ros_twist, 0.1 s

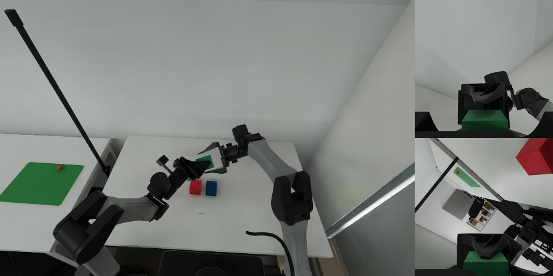R 374 19 237, -18 92 -34, -73 -36 -59, 74. L 372 12 231, 78 -59 21, -49 -36 79, 46. Camera -85 -8 853, 69 2 -72, 5 -100 2

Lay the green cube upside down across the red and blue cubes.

right_twist: {linear: {x: 0.044, y: -0.115, z: 0.013}, angular: {x: -0.01, y: -0.02, z: -0.03}}
right_gripper: {position: 0.074}
left_twist: {linear: {x: -0.044, y: 0.043, z: -0.012}, angular: {x: 0.19, y: 0.13, z: -0.02}}
left_gripper: {position: 0.002}
